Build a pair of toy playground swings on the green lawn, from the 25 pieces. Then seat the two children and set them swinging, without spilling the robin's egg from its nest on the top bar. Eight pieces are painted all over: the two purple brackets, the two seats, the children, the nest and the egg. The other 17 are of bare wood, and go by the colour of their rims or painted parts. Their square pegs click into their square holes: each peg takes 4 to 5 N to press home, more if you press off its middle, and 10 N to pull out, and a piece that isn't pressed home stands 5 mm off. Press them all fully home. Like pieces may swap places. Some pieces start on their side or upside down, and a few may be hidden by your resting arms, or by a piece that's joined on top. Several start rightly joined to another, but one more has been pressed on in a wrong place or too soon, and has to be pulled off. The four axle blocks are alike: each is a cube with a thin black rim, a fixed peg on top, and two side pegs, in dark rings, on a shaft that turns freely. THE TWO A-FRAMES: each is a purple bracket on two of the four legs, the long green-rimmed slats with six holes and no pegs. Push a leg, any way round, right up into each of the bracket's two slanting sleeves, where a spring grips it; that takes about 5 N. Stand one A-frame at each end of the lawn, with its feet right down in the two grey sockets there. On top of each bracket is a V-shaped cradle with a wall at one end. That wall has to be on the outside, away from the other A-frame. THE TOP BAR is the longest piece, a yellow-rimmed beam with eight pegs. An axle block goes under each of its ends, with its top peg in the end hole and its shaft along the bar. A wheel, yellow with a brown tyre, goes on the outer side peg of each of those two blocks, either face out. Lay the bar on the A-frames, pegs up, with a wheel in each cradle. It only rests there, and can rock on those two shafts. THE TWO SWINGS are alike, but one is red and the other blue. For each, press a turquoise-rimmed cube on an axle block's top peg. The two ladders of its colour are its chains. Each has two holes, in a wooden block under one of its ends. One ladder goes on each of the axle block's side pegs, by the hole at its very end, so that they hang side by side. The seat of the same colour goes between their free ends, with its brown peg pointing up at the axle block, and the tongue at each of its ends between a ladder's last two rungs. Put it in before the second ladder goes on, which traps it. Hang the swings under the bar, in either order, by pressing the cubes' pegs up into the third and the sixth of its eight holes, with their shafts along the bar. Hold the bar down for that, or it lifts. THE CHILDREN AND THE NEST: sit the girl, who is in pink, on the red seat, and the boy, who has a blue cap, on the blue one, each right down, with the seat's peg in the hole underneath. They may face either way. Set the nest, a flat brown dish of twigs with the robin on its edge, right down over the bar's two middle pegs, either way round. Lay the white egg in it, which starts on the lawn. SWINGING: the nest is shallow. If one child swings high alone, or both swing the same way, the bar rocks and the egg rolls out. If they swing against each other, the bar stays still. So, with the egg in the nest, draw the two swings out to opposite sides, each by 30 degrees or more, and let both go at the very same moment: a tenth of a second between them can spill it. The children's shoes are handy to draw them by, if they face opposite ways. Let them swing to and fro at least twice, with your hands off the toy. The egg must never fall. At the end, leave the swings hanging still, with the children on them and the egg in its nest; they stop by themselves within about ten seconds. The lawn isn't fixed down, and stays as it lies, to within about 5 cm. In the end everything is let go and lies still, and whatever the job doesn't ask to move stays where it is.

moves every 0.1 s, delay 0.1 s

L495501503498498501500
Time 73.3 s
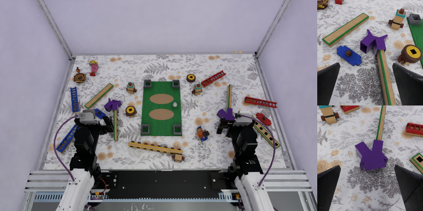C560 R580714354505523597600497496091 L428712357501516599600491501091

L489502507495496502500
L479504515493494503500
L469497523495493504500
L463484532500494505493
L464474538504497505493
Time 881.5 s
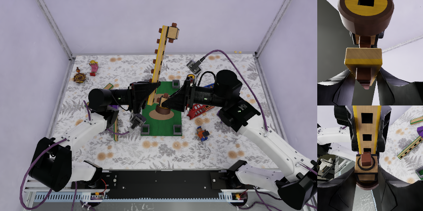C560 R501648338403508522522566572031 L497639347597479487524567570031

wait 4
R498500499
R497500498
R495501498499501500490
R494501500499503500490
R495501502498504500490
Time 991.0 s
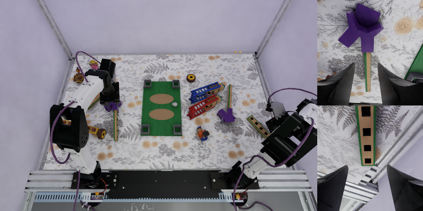C560 R632723336487597521586500551065 L439716377496596527600501510038

R497521507501498500500 L501521506
R498523509 L500527504
R499524509 L499528502
R500520510 L499524500
R500517510 L499520500
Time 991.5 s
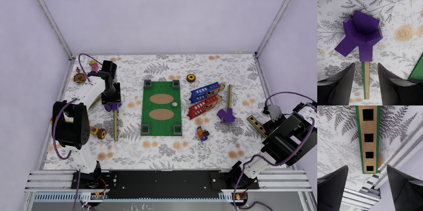C560 R631730336487597522586501550065 L439722379496596527599501510038

R500514509 L499518500
R499513508 L499518498
R498514507 L499519497
R498512507 L498517496497499500500
R498512506 L498516497497500500500
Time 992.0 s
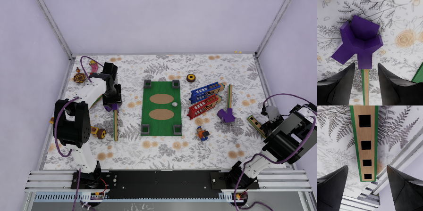C560 R631734337488597522586499550065 L440726380496596528599501511038

R498511506 L498516497497500500500
R498509505 L498514496497500500500
R498508505 L498513494497500501500
R497506505 L497511494497500501500
R497505504 L497510494497500501500
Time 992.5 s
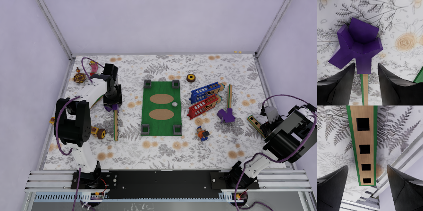C560 R631735338488597523586499550065 L440728381497596528599500511038

R497505504 L497509494497500501500
R497505504 L497509494497500501500
R497505504 L497509494496500501500
R497505504 L497508494497500501500
R497505504 L498507495
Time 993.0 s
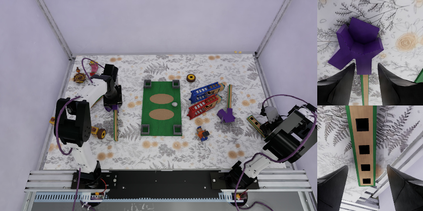C560 R631735338488597523586499550065 L440728380497596527599500511038

R497504503 L498505496
R499502502 L498505496
L498505496
L498505496
L498505496
L498505496
L498505496
L498505496
L498504496
